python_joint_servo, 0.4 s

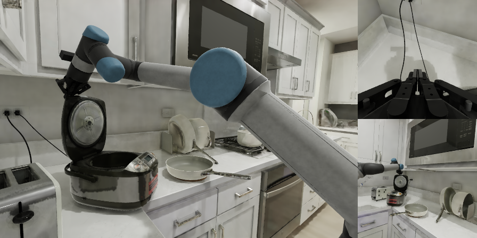R joints -155 -39 29 -124 -92 2, 818 512 405, 64 26 -72, 38 -93 0, 1. Camera -21 568 393, 80 -59 -9, -59 -81 3
arm.servo_j([-2.713, -0.688, 0.515, -2.162, -1.601, 0.030])
arm.gripper.move(0.001)

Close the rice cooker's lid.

arm.servo_j([-2.740, -0.834, 0.746, -2.230, -1.557, -0.014])
arm.gripper.move(0.000)
